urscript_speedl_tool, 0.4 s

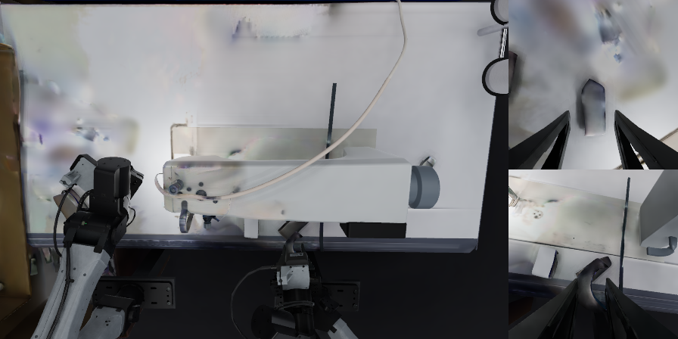R 73 766 -329, -1 76 65, 99 -10 14, 36. L -324 816 -173, -28 94 20, 59 1 81, 57. Camera 857, -2 98 -19, 100 2 0

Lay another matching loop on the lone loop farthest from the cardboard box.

speedl(in_tool([-0.012, -0.128, 0.036, 0.00, 0.10, -0.02]), a=5) # right
rq_move(169) # right
speedl(in_tool([-0.001, -0.001, 0.001, -0.01, 0.00, 0.01]), a=5) # left
rq_move(103) # left
